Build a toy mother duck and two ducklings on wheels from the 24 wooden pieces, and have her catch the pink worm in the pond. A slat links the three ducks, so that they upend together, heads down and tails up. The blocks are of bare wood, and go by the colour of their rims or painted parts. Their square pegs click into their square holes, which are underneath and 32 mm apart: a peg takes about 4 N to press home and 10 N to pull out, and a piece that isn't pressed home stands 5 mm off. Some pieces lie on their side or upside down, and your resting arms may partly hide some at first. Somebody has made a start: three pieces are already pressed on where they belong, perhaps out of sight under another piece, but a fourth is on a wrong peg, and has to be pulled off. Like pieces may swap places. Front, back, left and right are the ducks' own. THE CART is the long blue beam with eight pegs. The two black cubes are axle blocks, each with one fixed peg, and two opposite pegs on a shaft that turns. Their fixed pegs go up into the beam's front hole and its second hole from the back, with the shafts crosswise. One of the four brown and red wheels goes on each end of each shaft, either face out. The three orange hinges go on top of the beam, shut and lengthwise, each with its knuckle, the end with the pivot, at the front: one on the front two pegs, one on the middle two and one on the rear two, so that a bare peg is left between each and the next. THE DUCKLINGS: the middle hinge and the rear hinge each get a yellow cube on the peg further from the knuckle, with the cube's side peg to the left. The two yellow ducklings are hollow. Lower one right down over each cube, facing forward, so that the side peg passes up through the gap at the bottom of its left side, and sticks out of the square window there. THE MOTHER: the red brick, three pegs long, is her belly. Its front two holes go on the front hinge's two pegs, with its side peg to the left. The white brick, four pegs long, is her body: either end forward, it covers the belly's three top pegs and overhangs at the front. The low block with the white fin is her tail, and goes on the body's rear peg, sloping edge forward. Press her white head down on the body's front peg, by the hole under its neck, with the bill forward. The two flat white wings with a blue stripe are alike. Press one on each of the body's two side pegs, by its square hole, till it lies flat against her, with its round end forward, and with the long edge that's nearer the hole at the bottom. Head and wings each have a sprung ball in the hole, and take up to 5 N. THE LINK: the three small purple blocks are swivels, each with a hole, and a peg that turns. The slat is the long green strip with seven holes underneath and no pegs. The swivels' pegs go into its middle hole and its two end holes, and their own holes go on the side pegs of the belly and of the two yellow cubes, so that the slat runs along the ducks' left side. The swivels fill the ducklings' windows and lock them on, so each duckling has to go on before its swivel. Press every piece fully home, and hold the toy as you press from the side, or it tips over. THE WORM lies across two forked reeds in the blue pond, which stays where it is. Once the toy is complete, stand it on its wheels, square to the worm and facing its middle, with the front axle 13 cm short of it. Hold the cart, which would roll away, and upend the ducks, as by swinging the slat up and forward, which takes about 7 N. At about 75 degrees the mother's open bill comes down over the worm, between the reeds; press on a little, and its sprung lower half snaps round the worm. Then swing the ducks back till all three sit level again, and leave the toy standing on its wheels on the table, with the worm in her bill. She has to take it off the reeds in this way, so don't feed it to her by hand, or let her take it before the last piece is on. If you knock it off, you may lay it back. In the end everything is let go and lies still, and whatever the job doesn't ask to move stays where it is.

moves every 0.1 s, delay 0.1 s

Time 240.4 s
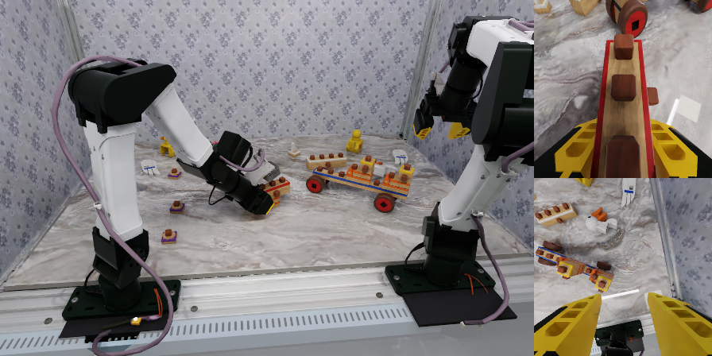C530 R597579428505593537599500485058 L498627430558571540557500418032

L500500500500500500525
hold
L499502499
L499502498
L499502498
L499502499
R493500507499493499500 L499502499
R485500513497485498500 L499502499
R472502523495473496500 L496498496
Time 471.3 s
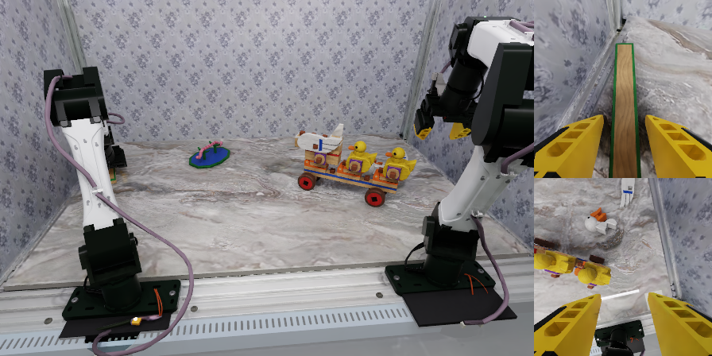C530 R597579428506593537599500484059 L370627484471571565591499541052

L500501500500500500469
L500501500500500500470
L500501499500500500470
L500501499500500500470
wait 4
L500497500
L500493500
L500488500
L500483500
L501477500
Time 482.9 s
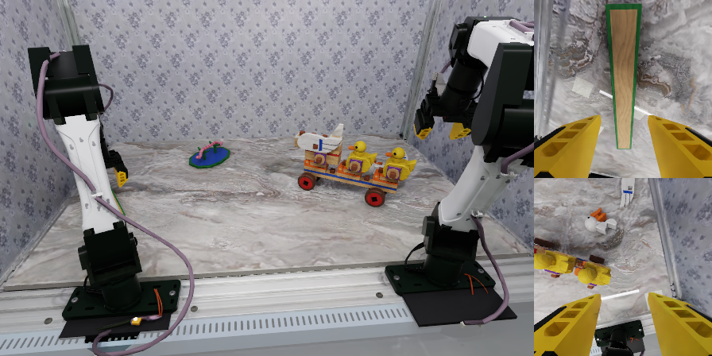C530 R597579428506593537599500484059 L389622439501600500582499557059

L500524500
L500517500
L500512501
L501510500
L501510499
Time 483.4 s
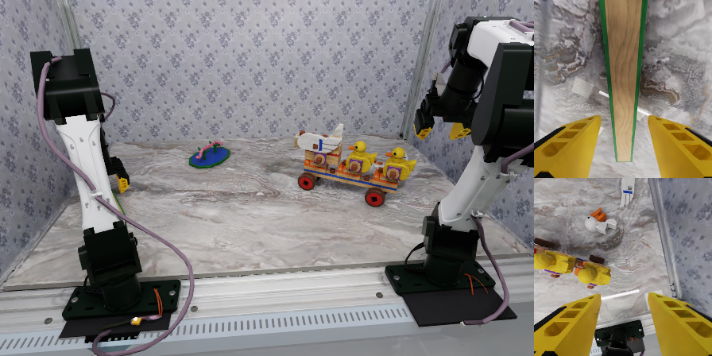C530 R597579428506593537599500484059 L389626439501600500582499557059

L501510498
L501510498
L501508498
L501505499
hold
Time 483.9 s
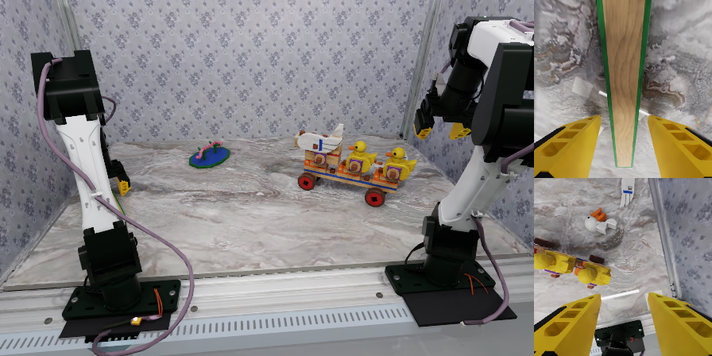C530 R597579428506593537599500484059 L389628439501600500582499557059

hold
hold
hold
L501499500500500501460
L500499500500500501460
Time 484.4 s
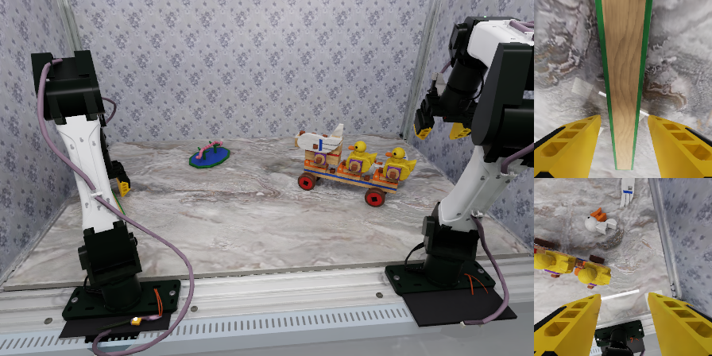C530 R597579428506593537599500484059 L389629439501600500582499557049

L500499500500500501461
L500498500500500501470
L500498500500500501470
L500498500500500501470
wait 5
R493499505498495504500 L500491500
R485498510497490509500 L500483501
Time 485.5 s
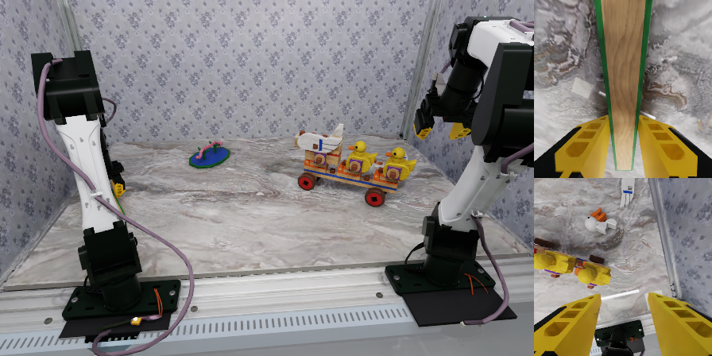C530 R597579428506593537599500484059 L389629439501600500582499557031

R473495518495483518500 L500471501
R461493522494477525500 L500459501
R453493525493473532500 L500442501504500501490
R449494525493471537500 L501429500506500502490
R448504526492473541462 L504412493508500503490
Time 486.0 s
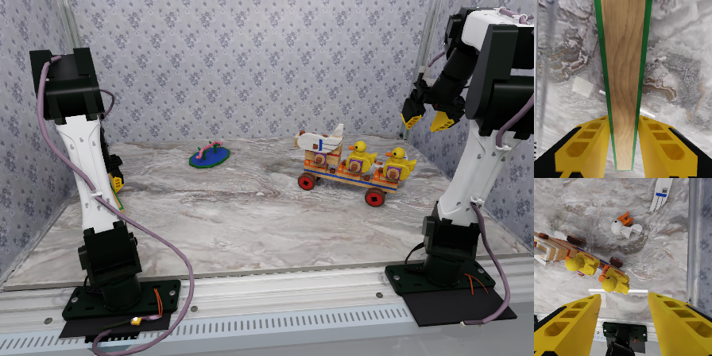C530 R589577439479593530598521504059 L389622439501600500582499557031

R448511527490476544462 L507401489509500504490
R450527527487481546460 L513396481510500505490
R452537529486485547478 L519397474510500506490
R454548523485490546493 L535412492515501510490
R457552520484495544500 L548427512520502514490
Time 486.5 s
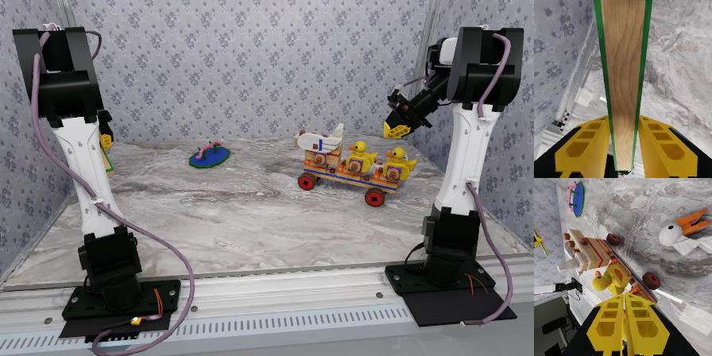C530 R577588452436577508577562518000 L390591438494599513582497557031

R461547512486500539500 L561449537525502514490
R465542507487503535500 L561463552529499513490
R470522495491504526500 L557474559532495509490
R473510484494504519500 L557478563535493506490
R481499485497504513500 L562474559538492501490
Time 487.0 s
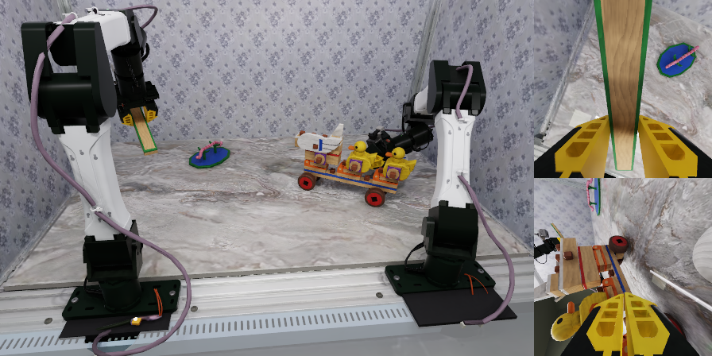C530 R564612457410543492543590504000 L420576449485591539588495547031

R487494492499503509500 L567469556541493497490
R493489500502503507500 L572465548541493492490
R494488499501503506500 L575460542542493488490
R494488498500502506500 L578457532541493483490
R495488497500502505500 L580456524540494479490
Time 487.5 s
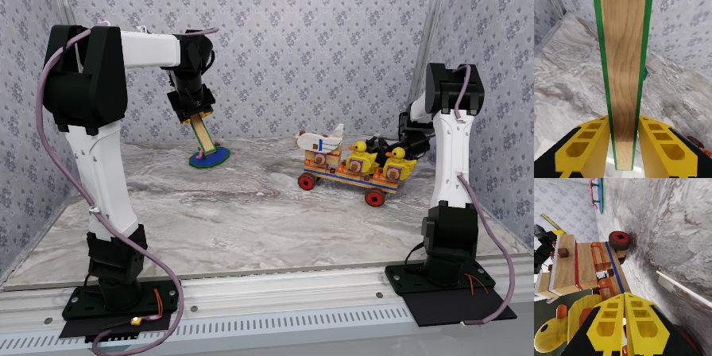C530 R561614455408538493538592502000 L452578463489575565589478540031

R495489497499502504500 L581456513538494475490
R496491496499501503500 L582455506537495471490
R497492497 L581454496535496467490
R499495498 L580454490532496464490
R499498497 L577455481529497461490
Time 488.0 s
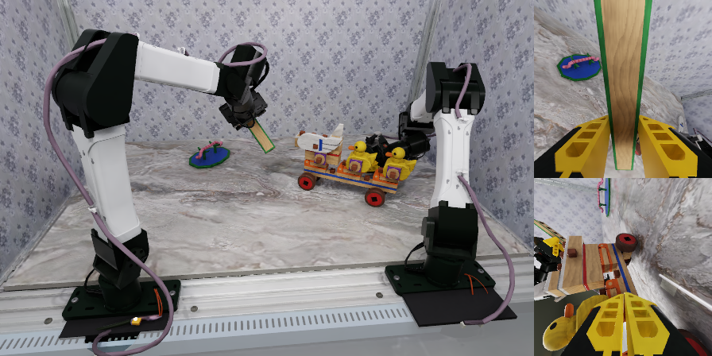C530 R560612455406535495535594504000 L488577460508553585581447526031

R500499497 L576457474526498458490
R500500498 L572466466522499456490
L569471461518500455490
L564478455514501453490
L560480451511501451490
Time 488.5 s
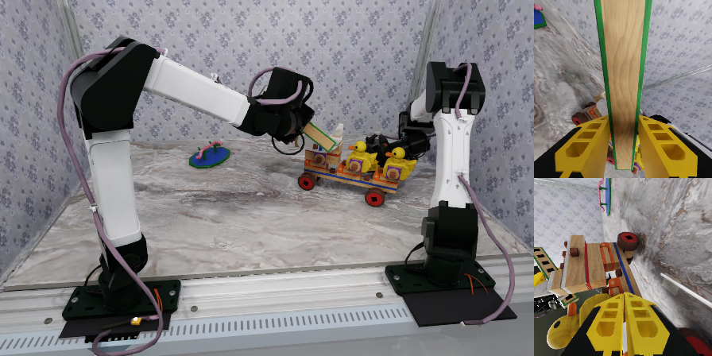C530 R560611454406534495534594502000 L517574445529530591556418509031

L556491451508502452490
L553500454505502452490
L542516476504500462490
L532525497503498470490
L521524512503496478490
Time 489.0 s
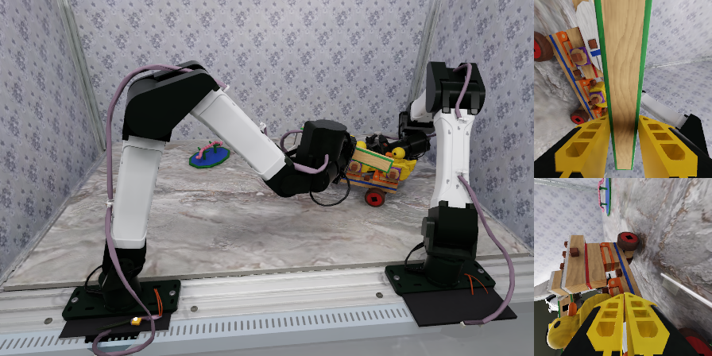C530 R560611454406534494534594502000 L544586423547510588517402502031

L516517518504495481490
L514504518505496481490
L512498519505496482490
L509496518505497484490
L509497518505497486490
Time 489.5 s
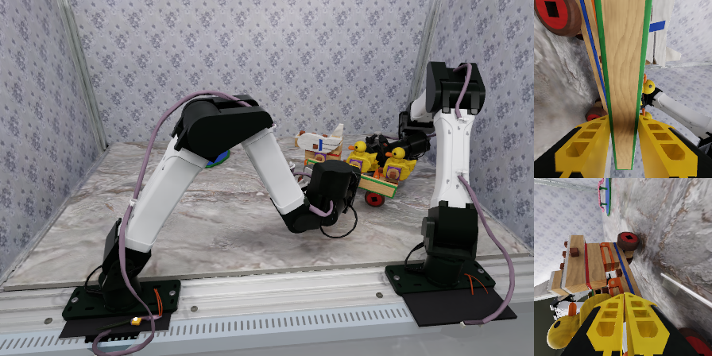C530 R560611454406534494534594502000 L549605426546508589511401503031

L510491520504498487490
L512485522504499488490
L510480517504499489490
L508479512504499490490
L507482506503500491490
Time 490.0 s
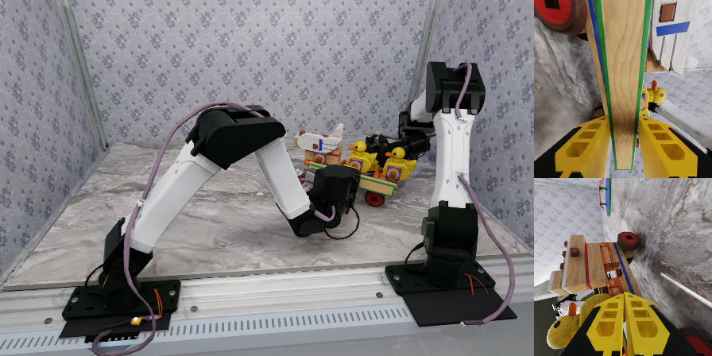C530 R560611454406534494534594502000 L550608432543505590506400502031

L506484505503500492490
L506485505503500492490
L506484505503500492490
L505486504503500493490
L502490503502500495490
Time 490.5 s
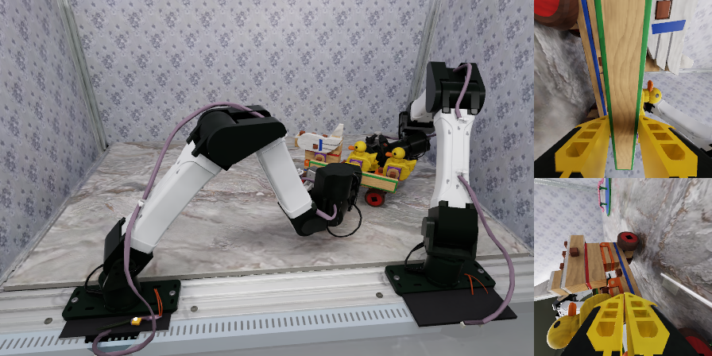C530 R560611454406534494534594502000 L552605432543502590502400501031

L501495502
hold
hold
hold
hold
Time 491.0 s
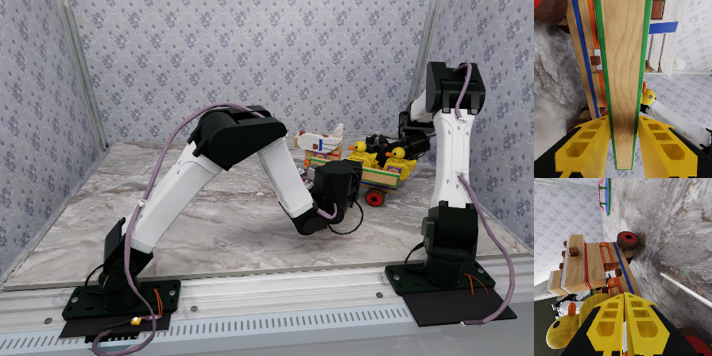C530 R560611454406534494534594502000 L552603433543499590498400499031

hold
R499500498 L501501503
R497500495 L502502505501500501490
R497500496 L501502505
R499498500 L500502503
R499498503
R499498502
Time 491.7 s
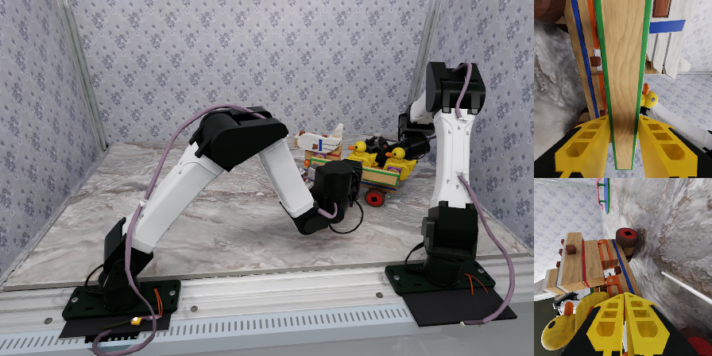C530 R559612452406534493534594500000 L553604435543499590498400499031

R499498502
R499498502
R499498502
R499498501
hold
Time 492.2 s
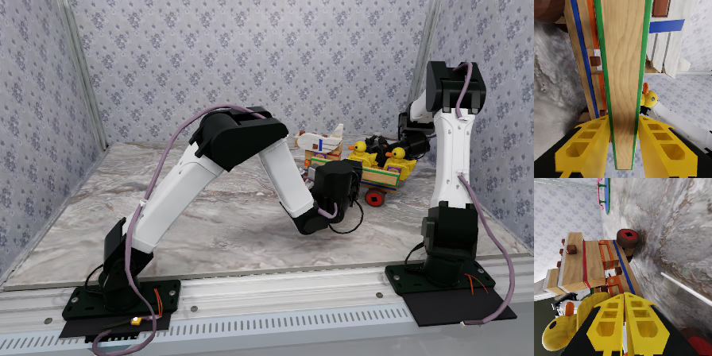C530 R559611453406535494535594502000 L553604435543499590499400499031

hold
hold
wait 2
L501499501500501499490
hold
hold
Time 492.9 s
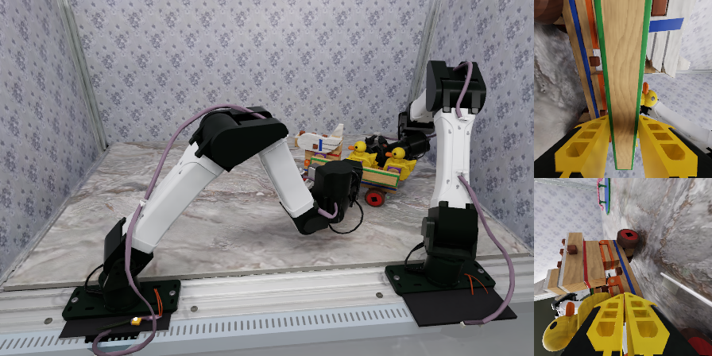C530 R559611453406535494535594502000 L553604435544498590499400499031

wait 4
L500500501
L501500504
L503500506
L503500505
L502502504
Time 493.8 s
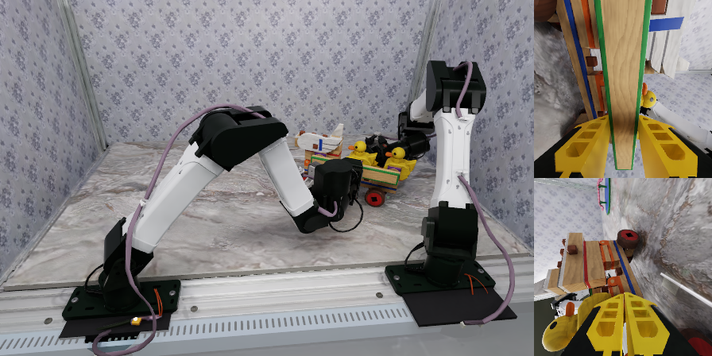C530 R559611453406535494535594502000 L553603435544498590499400498031

L501501503
L501501502
hold
hold
hold
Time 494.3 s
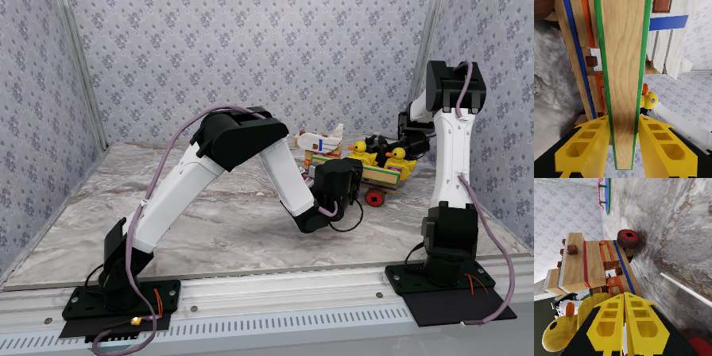C530 R559611453406535494535594502000 L553604436544498590498400498031

hold
hold
hold
R499501494497498499500 L497499506500499499490
R497502488495496499500 L495496512501497499490
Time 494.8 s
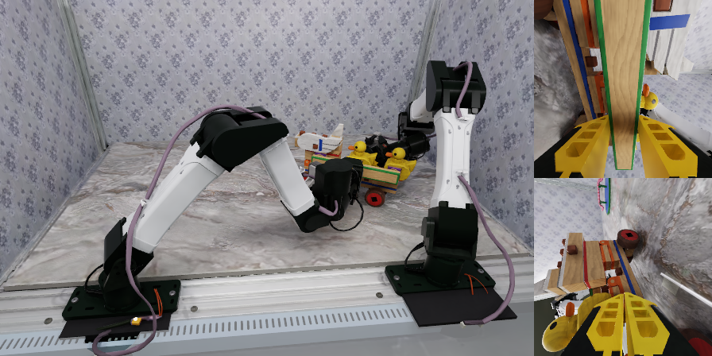C530 R559611453406535494535594502000 L554604436544498590498400498031

R497501489495497499500 L495497512501497499490
R496502484493495498500 L493495516501497498490
R495503480491494498500 L491493519501496498490
R494503478490493497500 L490492522501495497490
R494503477490493497500 L490492522501495497490
R494503475489492497500 L489491524502495497490
